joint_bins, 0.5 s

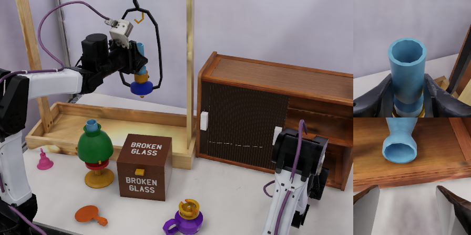R joints -11 120 33 79 -1 1, 454 -386 49, 98 -17 -14, -18 -98 -3, 62. L joints -14 95 75 21 3 0, 522 165 334, 95 -30 1, -30 -95 1, 29. Camera -545 -301 884, 79 26 -55, 31 -95 0

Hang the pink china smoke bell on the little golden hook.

128 128 128 128 128 128 183 128 119 119 128 125 128 150
